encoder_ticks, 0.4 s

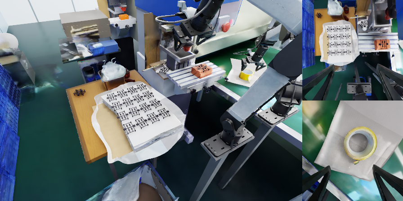R joints -42 141 104 -43 -3 -12, 375 -491 102, 16 -9 -98, -51 -86 -1, 98. L joints 13 77 97 -84 6 11, 275 204 454, 45 -1 -89, 0 -100 1, 98. Camera -176 594 690, 66 -34 -67, -46 -89 0
1568,3648,3229,1562,2019,1917,98,2194,2928,3156,1092,2118,2173,98

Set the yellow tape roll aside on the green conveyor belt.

1558,3700,3290,1533,2024,1926,98,2194,2928,3156,1092,2118,2173,98
